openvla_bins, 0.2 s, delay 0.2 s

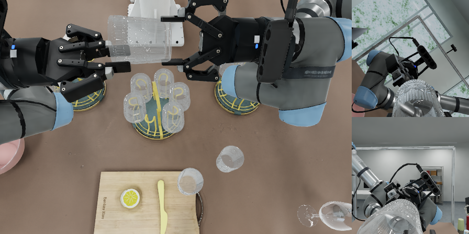R -86 -94 365, 99 -8 11, 12 91 -40, 31. L -19 -127 380, -100 3 -8, 1 -86 -51, 68. Camera 815, 7 -41 -91

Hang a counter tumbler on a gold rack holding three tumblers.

127 128 129 128 128 128 126 137 128 128 128 128 128 78
